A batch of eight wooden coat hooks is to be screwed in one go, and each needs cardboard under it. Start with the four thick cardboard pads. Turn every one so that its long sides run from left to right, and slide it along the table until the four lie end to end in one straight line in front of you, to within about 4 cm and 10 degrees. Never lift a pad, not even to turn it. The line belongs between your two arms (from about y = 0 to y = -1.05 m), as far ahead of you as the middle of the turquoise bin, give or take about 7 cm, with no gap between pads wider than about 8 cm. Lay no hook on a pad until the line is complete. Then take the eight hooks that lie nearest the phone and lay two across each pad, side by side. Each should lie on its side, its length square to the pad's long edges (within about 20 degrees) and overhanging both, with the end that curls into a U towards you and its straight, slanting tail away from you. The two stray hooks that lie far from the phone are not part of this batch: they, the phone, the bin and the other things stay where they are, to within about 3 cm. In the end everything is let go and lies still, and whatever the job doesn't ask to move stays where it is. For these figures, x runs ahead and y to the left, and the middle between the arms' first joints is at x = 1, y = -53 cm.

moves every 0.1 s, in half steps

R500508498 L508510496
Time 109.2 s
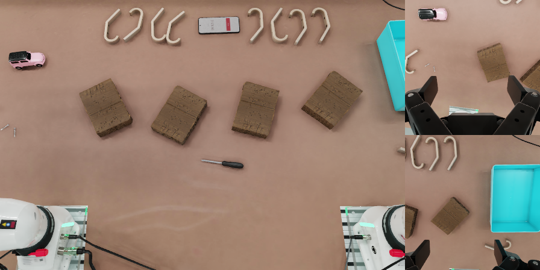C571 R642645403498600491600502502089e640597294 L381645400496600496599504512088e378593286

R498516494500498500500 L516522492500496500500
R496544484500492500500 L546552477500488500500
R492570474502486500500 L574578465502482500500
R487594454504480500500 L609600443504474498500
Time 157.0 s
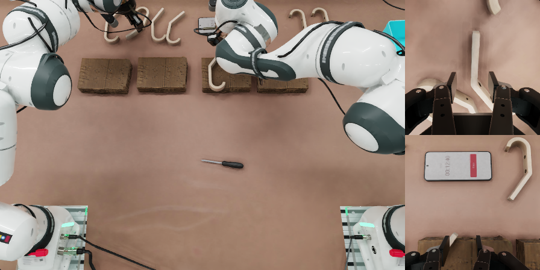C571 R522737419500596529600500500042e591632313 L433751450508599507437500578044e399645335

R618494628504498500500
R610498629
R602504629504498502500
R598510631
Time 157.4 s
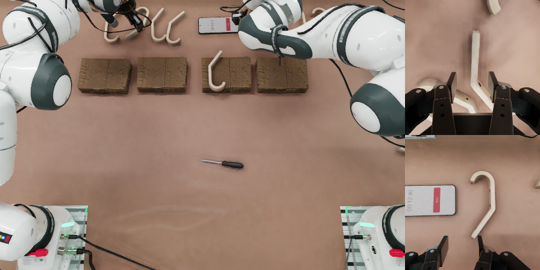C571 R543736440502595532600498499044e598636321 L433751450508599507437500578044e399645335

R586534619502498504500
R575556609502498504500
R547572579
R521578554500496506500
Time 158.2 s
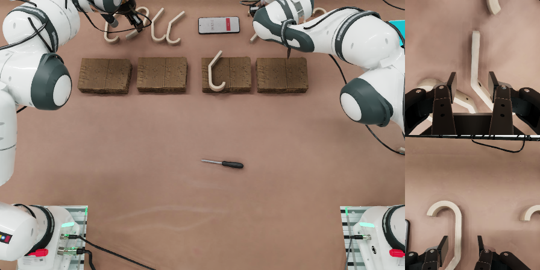C571 R559751458503594535600497498044e603654332 L433751450508599507437500578044e399645335

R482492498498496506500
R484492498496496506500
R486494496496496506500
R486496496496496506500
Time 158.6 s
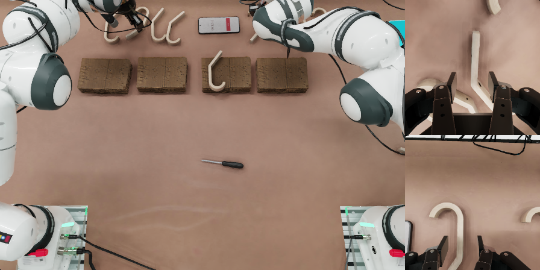C571 R558750459503593535600498498044e603654332 L433751450508599507437500578044e399645335

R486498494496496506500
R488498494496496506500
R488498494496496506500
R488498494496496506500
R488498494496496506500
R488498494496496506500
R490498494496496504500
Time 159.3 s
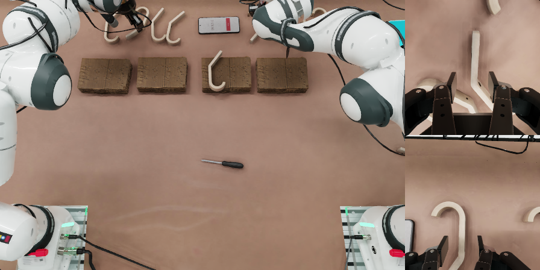C571 R558750459502594535600499499044e603654332 L433751450508599507437500578044e399645335

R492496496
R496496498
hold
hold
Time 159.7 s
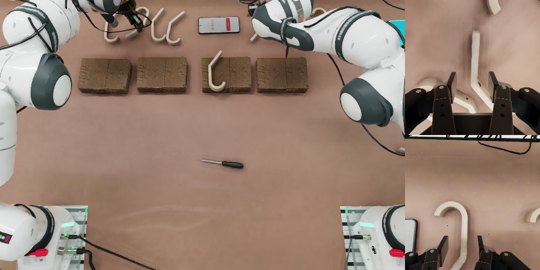C571 R557750459500594535600500500044e603654332 L433751450508599507437500578044e399645335

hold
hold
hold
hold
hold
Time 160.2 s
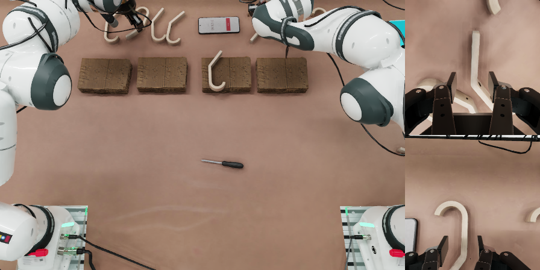C571 R557750458500594534600500500044e604654332 L433751450508599507437500578044e399645335

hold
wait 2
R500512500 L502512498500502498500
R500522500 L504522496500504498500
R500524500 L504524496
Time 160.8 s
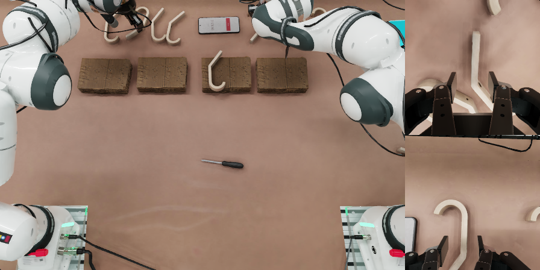C571 R557751458500594533600500500044e604655332 L433751450508599507437500578044e399645335

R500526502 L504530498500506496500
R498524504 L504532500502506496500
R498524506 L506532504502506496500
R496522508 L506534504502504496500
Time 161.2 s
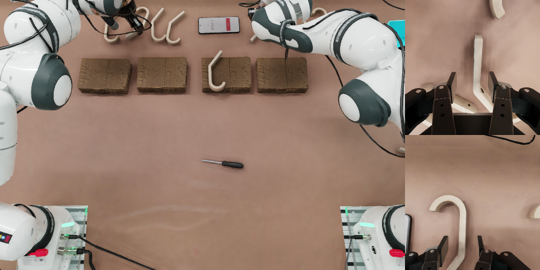C571 R557755457501595532600499500044e603657332 L432754449508599506438501578044e399646335

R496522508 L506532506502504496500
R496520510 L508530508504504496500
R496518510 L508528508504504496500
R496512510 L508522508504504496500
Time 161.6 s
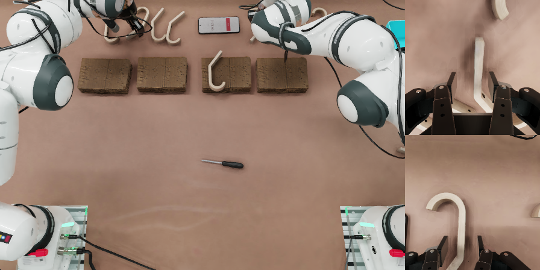C571 R557757457501595532600499500044e603658333 L432756449508599506438500578044e399647336

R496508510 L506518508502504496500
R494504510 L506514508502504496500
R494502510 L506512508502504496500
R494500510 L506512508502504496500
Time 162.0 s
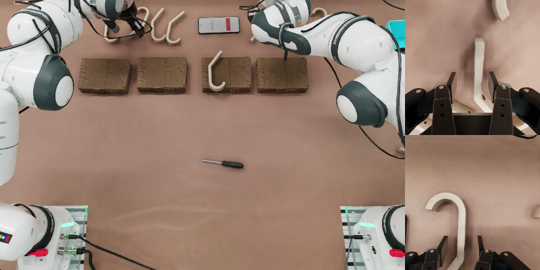C571 R557758457501595532600499500044e603659333 L432757449508599506438500578044e399647336

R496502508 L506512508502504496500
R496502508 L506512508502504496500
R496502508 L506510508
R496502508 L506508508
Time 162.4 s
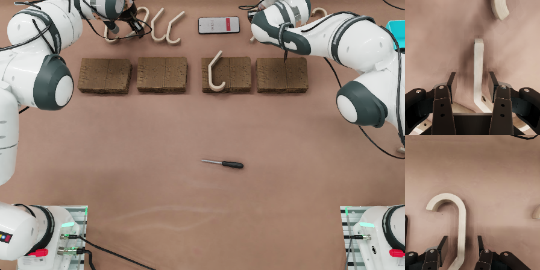C571 R557758457501595532600499500044e603659333 L432758449509599506439500579044e399648336

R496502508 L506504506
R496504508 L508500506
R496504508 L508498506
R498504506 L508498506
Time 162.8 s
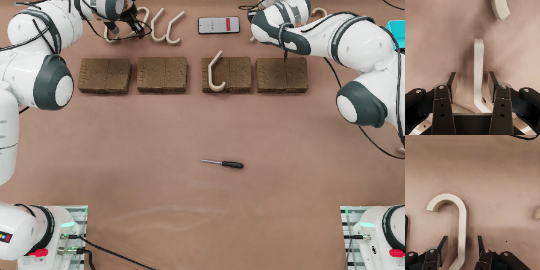C571 R557758457501595532600499500044e603659333 L432759449509599506439501579044e399648336

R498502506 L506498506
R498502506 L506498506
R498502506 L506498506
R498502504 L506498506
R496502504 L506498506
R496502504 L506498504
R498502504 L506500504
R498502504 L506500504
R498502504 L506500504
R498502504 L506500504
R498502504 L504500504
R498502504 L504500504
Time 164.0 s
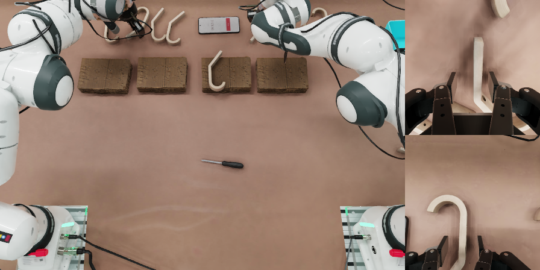C571 R557758458500594533600500500044e603659333 L433758449509599507439500579044e399648336

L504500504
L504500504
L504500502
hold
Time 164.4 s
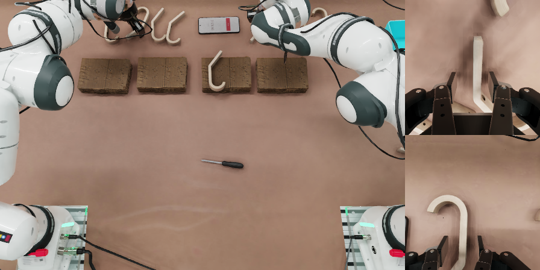C571 R557758458500594533600500500044e603660333 L433758450509599507439500579044e399649336

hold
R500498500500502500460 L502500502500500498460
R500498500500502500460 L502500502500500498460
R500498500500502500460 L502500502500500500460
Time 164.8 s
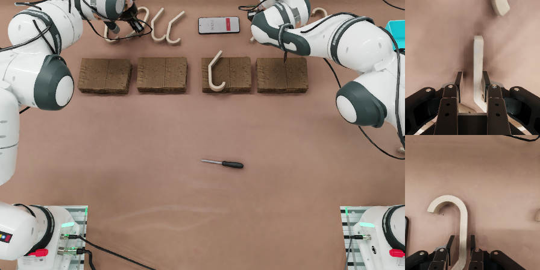C571 R557758458500594533600500500018e603660333 L433758450510599507439501579020e399649336

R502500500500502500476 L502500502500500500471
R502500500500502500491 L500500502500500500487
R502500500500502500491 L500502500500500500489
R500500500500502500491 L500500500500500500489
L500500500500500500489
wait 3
